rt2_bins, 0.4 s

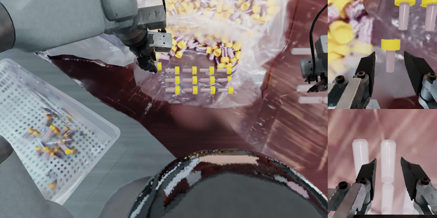R 410 -382 480, 0 0 -100, 100 3 0, 31. L 481 66 466, 0 -24 -97, -100 -3 0, 35. Camera 109 39 1233, 29 0 -96, 0 -100 0

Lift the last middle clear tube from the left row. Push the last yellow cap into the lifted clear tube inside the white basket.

0 128 128 122 128 128 128 168 128 123 128 128 128 128 156
